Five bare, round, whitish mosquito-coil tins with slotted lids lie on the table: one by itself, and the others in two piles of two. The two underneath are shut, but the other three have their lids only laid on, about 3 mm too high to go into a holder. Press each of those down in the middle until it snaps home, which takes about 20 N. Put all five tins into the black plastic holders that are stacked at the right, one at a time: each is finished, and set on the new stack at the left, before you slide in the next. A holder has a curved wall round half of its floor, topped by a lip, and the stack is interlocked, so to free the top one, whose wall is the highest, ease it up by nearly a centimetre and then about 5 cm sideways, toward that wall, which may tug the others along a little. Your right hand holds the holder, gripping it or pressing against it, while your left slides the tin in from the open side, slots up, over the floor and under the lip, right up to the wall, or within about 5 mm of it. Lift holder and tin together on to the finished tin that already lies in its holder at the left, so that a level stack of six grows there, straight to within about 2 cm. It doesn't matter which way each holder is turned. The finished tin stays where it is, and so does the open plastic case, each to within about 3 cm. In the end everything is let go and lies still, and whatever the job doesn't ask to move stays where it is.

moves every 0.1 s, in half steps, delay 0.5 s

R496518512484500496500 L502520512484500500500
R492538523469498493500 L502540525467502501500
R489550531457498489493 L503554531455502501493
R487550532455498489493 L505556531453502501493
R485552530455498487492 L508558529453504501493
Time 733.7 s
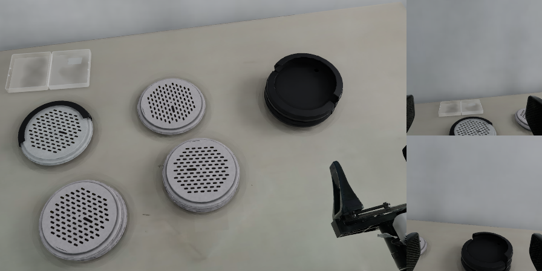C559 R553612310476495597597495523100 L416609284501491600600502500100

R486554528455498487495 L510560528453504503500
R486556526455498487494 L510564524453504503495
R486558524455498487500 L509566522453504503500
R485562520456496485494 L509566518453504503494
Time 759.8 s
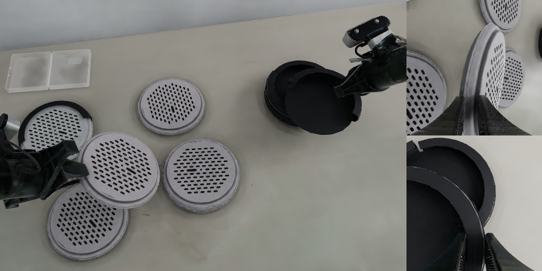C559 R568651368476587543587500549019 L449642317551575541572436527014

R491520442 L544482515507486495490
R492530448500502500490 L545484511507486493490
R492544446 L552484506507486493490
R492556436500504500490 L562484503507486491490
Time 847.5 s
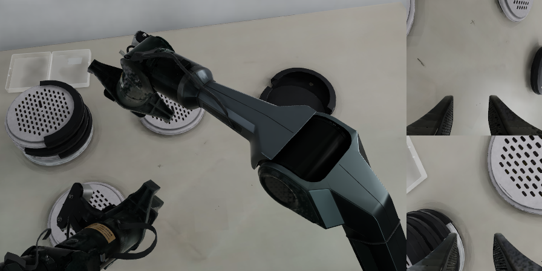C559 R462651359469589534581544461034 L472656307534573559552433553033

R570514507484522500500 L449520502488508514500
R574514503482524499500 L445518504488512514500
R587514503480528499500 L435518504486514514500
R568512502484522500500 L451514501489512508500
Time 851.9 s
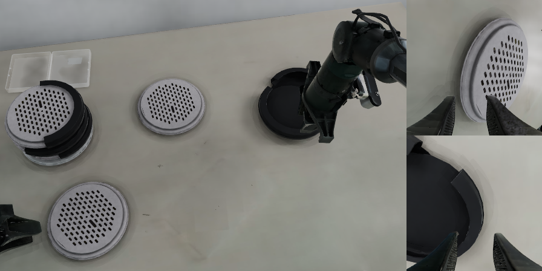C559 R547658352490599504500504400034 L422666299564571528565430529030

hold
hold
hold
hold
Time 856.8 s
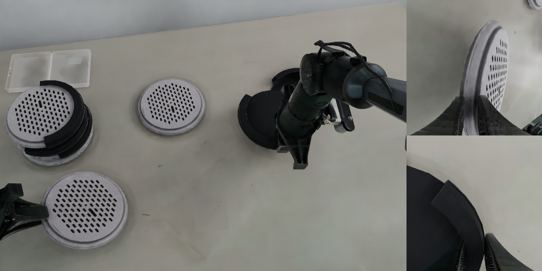C559 R535663341490600503515504401019 L430655304564571528566430526014

R492506487498450500490 L535510507497510495490
R492508485498450500490 L535510507497510495490
R494508485498450500490 L537510510497510495490
R494508485498448500490 L537510510496512497490
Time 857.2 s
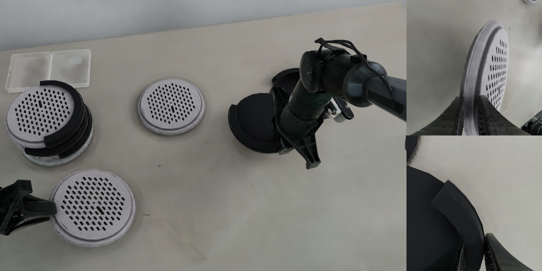C559 R534662340490600500538504408019 L433655305566571526567429523014

R494508485496448499490 L537508508496512497490
R494508485496448499490 L538508506496512497490
R496508487496448499490 L538510506497510495490
R496510487498448498490 L536510505495508495490
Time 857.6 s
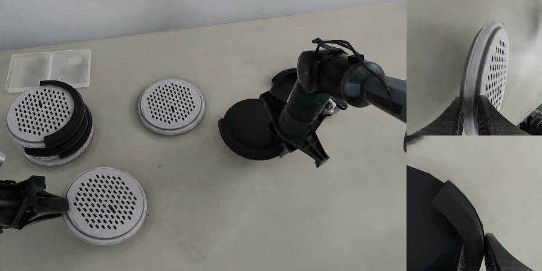C559 R533662339490600498562504421019 L438655307568569523567428520014

R498510488498448498490 L534510505495508495490
R498510486498448498490 L532508505496510497490
R498510486496448497490 L530508505496510497490
R498510486496448497490 L528508502494508497490
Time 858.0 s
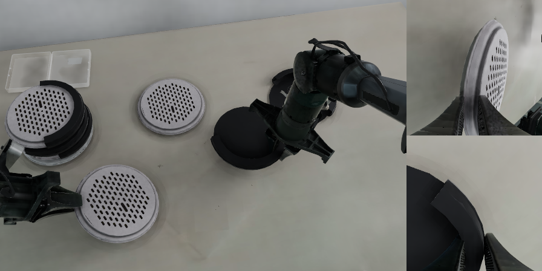C559 R532662336491599495583504444018 L444656309570569518567427514014

R500510486496446497490 L526510502494506497490
R500512488498446498490 L524510502494506497490
R498512488498446498490 L524508502494506497490
R498516486498448498490 L522508501494506497490
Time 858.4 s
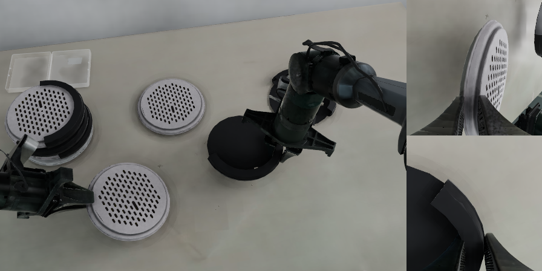C559 R532662335493600493594504466018 L448656311572568515567427511014

R498518484496448497490 L522508499494506497490
R501522482496448497490 L520508499494504497490
R501526480494448497490 L520508499494504497490
R501526480494448497490 L518510499494504497490
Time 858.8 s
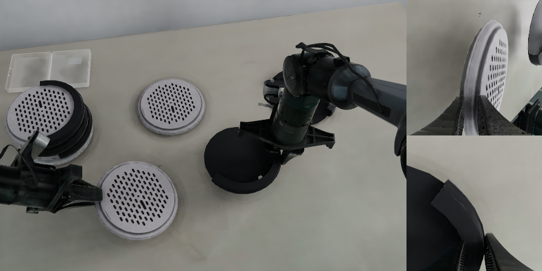C559 R531662334496600492600504495018 L451656312573567513567426508014

R501526482496448497490 L518510499494504499490
R501526482498448498490 L516508498494504499490
R501526482498446498490 L516508498496504499490
R500532486498452498490 L514510498494504499490
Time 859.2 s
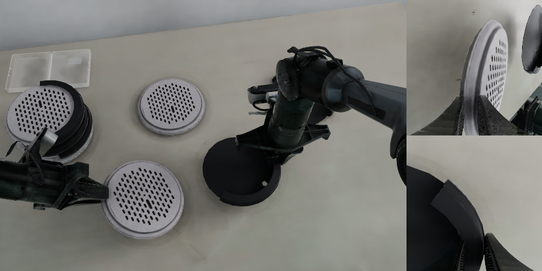C559 R530663332499600491597503526018 L454656313574566510566425506014

R502534488498458498490 L513510496494504499490
R502532490496470497490 L511510496
R503532490496480497490 L509508495
R503532492496490499490 L509510495
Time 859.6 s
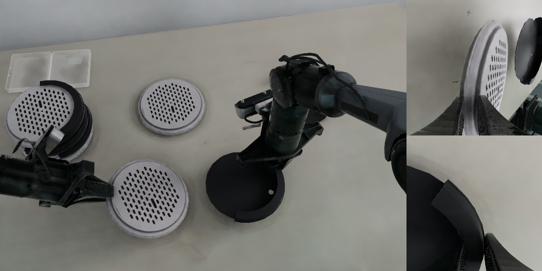C559 R530665330502600491587503549018 L455656313575566509566425505014

R503532492498494500490 L509510495
R503526492 L509510495
R503520492 L511510496496502499490
R503516492 L511510496
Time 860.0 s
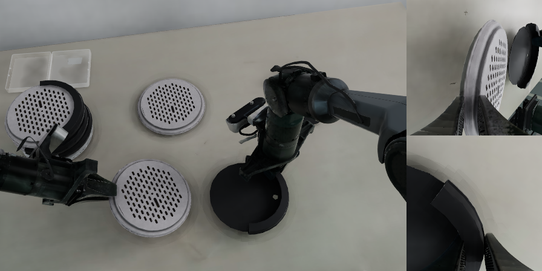C559 R530668329504600491577503564018 L456656314575566508566425505014

R503516490496498497516 L510508498
R503512492496498497516 L510508498496504499490
R503508496498498500512 L509510497
R502504498 L507510495
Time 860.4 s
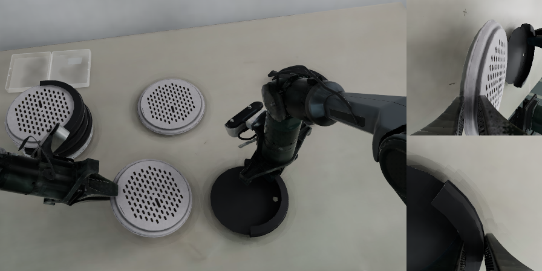C559 R530670329504600492576502565018 L457656314575566508566425504014

L505510493
L505510493
L505510495
L505508495
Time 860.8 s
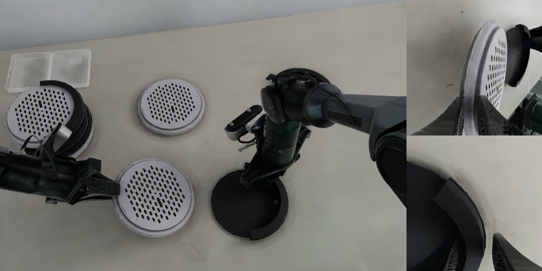C559 R530672328505599490575503566033 L458656314575565508565424504014

L503504496
hold
R503498496502510512500
R505498493505522523500
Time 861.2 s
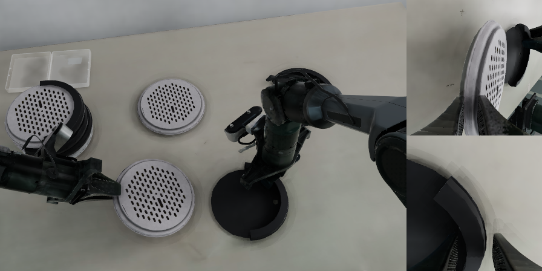C559 R530672328505599490575503566033 L458657314575565507565424504014

R509494491507530531500
R507488495509534536500
R507486497510532538500
R504486499510532538500
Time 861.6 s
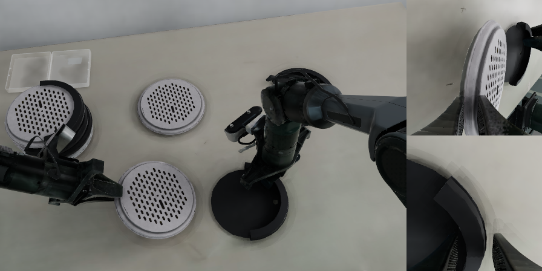C559 R530672328504599490575503566033 L459657314576565506565424505014

R505488497510532538500
R504486499511534536500
R505486497511534536500
R507486497511534536500
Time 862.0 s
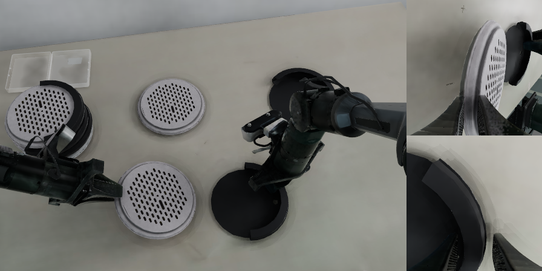C559 R532673325485599493584516553033 L459657314575565506565424505014

R504488503510524526500
R502488502510522524500
R502486500510524526500
R504488501507520521500
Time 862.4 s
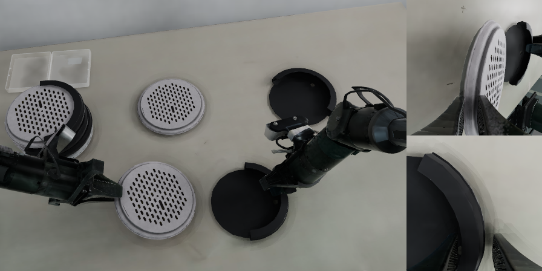C559 R534672323463593503587534535033 L459657314575565506565424505014

R504488501508522526500
R502486498508524529500
R498486498506520525500
R496488501505512517500
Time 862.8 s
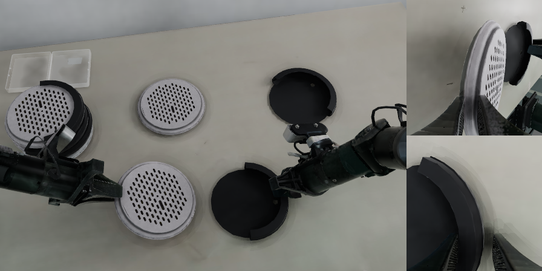C559 R534672322453587511586543526033 L459657314575565506565424505014

R493490503505504509500
R493490503503502507500
R494492501
R494492501
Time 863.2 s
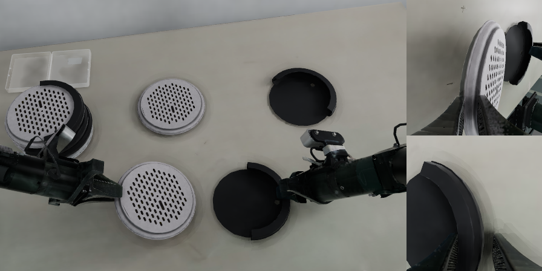C559 R536671321444581520583553517033 L459657314575565506565424505014

R496492501
R498494502
R498496502
hold
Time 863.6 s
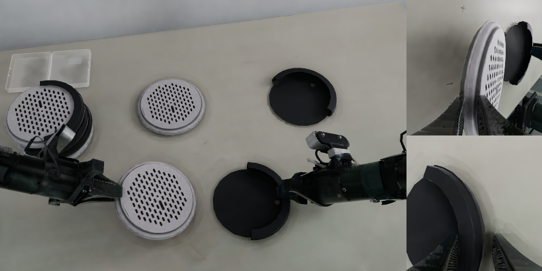C559 R536671321443579522582555516033 L459657314575565506565424505014

hold
hold
hold
hold
